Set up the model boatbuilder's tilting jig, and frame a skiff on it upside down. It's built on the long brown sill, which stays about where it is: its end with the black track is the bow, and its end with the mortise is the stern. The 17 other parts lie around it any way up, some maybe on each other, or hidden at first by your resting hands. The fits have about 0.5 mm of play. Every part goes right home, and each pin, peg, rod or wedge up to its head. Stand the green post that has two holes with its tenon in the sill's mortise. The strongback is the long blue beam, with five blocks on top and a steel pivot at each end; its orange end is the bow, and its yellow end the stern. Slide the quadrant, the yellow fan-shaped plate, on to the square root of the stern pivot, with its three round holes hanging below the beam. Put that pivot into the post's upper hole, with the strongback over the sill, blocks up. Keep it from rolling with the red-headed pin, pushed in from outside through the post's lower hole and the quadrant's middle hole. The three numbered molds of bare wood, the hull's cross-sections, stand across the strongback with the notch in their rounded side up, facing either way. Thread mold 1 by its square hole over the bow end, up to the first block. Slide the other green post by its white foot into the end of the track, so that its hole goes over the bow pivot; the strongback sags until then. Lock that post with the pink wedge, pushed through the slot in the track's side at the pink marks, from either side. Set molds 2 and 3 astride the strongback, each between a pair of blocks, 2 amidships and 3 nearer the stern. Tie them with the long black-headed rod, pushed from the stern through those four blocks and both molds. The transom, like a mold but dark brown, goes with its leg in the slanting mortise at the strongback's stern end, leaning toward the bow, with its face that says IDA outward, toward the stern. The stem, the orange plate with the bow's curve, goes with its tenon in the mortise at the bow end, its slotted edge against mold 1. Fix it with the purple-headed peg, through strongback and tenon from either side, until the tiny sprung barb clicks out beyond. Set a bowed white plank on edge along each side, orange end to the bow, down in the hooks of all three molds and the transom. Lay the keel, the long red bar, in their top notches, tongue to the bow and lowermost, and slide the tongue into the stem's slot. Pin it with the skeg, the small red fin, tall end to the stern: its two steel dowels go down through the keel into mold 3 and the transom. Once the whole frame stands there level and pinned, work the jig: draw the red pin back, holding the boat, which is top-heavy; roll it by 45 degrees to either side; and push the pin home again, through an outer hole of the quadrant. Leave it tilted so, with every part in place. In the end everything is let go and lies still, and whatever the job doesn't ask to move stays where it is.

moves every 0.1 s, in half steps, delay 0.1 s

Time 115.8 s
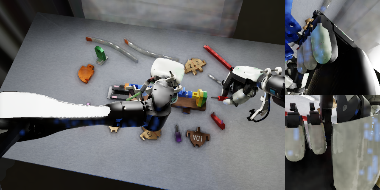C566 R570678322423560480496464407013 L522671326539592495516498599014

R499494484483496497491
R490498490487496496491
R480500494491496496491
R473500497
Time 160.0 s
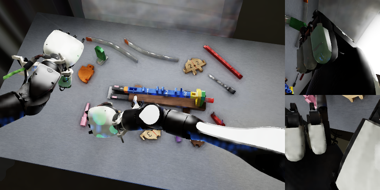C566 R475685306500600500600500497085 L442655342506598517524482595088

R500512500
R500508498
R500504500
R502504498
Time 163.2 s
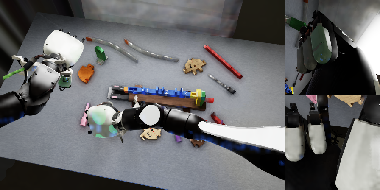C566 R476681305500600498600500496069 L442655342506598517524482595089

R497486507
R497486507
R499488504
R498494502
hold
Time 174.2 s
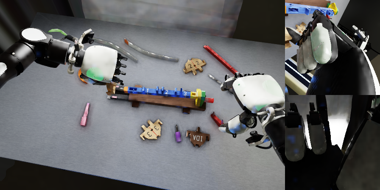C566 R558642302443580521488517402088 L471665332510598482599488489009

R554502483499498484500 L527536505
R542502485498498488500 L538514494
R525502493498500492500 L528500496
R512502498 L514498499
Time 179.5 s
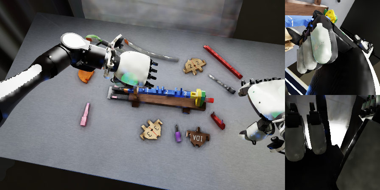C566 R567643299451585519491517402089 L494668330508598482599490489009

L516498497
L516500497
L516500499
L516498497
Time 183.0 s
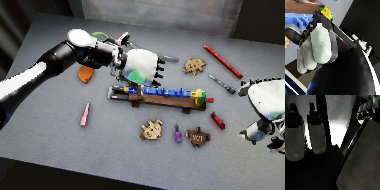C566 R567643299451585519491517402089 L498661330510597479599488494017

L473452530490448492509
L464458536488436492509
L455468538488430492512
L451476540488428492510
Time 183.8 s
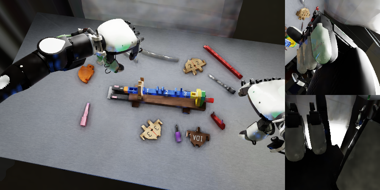C566 R567643299451585519491517402089 L484651345540590485565484574030

L446510535488428492513
L449514533490428492511
L446516535495430495512
L449518533492430491510
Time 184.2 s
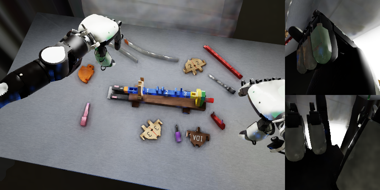C566 R567643299451585519491517402089 L472653354551586505512488599039

L451524530494428491512
L458528527494430489510
L464534524494432491510
L464538526496430491508
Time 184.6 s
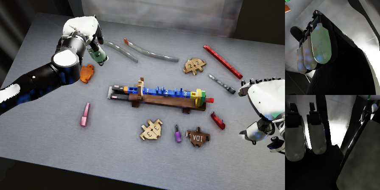C566 R567643299451585519491517402089 L462657360551581528461492592046

L470544524498432490507
L478550521498434490506
L489552516498442490505
L496554513498450492500
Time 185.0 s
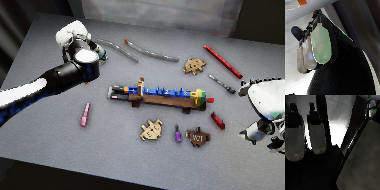C566 R567643299451585519491517402089 L457664364542577548427497569048

L504556511499464494500
L510558510499476496500
L514552509500490500500
L514544507
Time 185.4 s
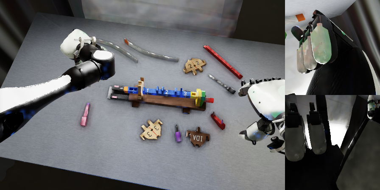C566 R567643299451585519491517402089 L457674367535575555416500554049

L509528502
L504512501
L502504500
hold
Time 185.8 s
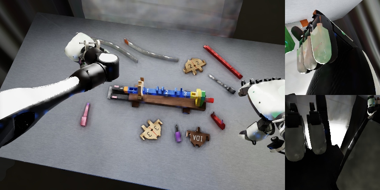C566 R567643299451585519491517402089 L458677367535576555416500554049

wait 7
L502510502500498498500
L505518505500496498500
L505522505
L507522505
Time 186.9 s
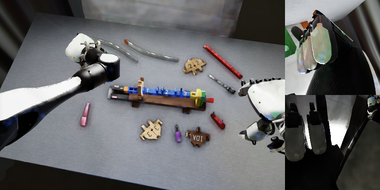C566 R567643299451585519491517402089 L459680368534576556415500553049

L505518505
L503514504
L503508504
L502504502
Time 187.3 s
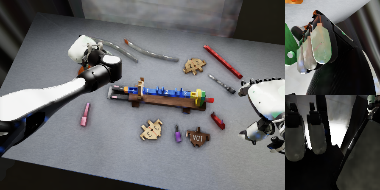C566 R567643299451585519491517402089 L459682369534576556415500553049

L502502502500500500460
L500502500500500500460
L500500500500500500462
L498500500500500500471
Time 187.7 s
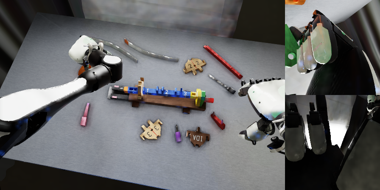C566 R567643299451585519491517402089 L460682369534576556415500553032

L498500500500500498471
L498500500500500500471
L498496498
L494492499
L496484499
L494476499
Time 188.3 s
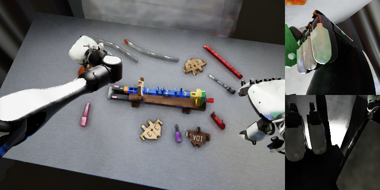C566 R567643299451585519491517402089 L460682368535576555415501553032

L496468501
L494464501
L494470501
L494478501
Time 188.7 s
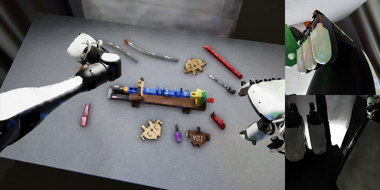C566 R567643299451585519491517402089 L460677368535576555416501553032

L494486501
L496490503
L496494503
L496494503
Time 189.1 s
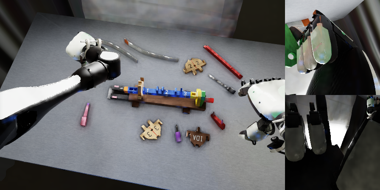C566 R567643299451585519491517402089 L460676368535576555415501553032

L496494503
L496494503
L496496503
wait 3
L500500490498508500490
L498500482496518501490
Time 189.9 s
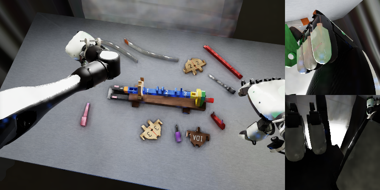C566 R567643299451585519491517402090 L459676368536576554416500554032

L493500465496534503490
L486500452496544503490
L478500433496556503490
L472498424496564501490
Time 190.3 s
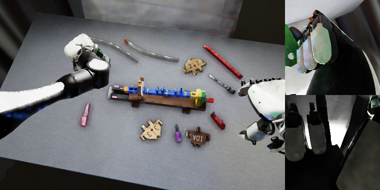C566 R567643299451585519491517402090 L460676360549577540436500577032

L471500418498568500490
L471502418500566502490
L475508427499558504490
L480512439497550505490
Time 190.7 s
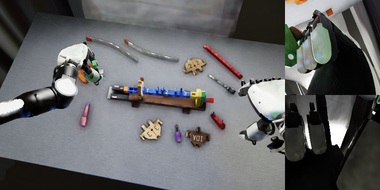C566 R567643299451585519491517402090 L458675346564576516476500597032

L486514452499540504490
L490518461499536504490
L500520467499532504490
L503524473499528504490
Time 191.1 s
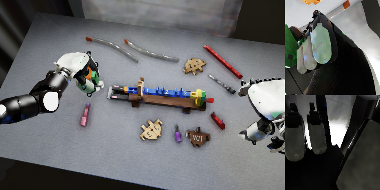C566 R567643299451585519491517402090 L459678338566575498503500600032

L511518484498518502490
L516516489498514502490
L527510491498506500490
L529508492
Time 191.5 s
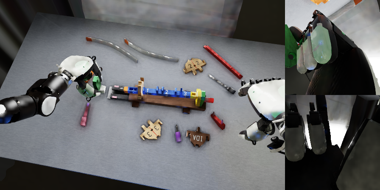C566 R567643299451585519491517402090 L460680336563577492512500599032

L523502493
L515502493
L505504497
L502502498
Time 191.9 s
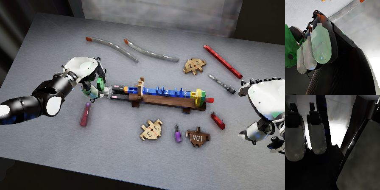C566 R567643299451585519491517402090 L463680335564576492512500599032

L502502498
hold
L506506499
L512508498500502498490
L512506498
L504504499
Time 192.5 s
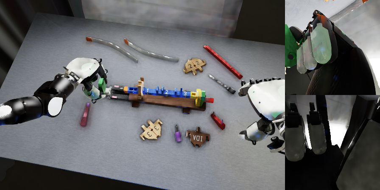C566 R567643299451585519491517402090 L465681334565576491513501599032

hold
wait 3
L498502500
L498506498
L500504498
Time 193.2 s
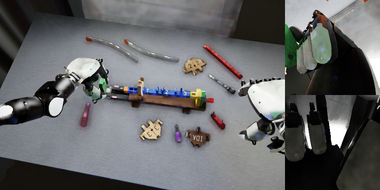C566 R567643299451585519491517402090 L465681335565575491513500599032

L504502497
L506502499
L508502498
L509502496
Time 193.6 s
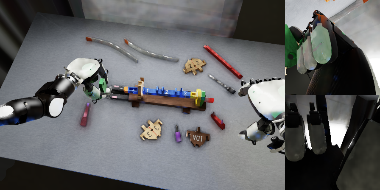C566 R567643299451585519491517402090 L465681335565576492513500599032

L511502496
L519500494
L527500493
L525500491
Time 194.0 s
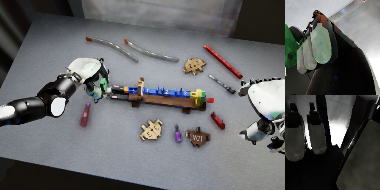C566 R567643299451585519491517402090 L466681335563577493512499599032

L521502492
L520502490497502495490
L520502490497502495490
L520502490497502496490
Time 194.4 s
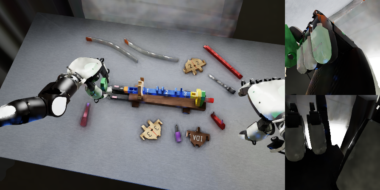C566 R567643299451585519491517402090 L466681336563577493512499599032

L520502490497502496490
L518502490497502496490
L518502490497502496490
L517502493
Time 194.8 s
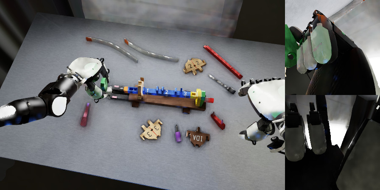C566 R567643299451585519491517402090 L466681336563577493512499599032

L517502493
L513502493
L513502491
L513502491
L511502492
L509502492
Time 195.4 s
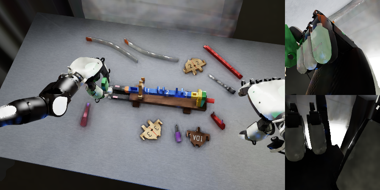C566 R567643299451585519491517402090 L467681336564577494512499599032

L509502492
L507502495
L505502495
L503504495
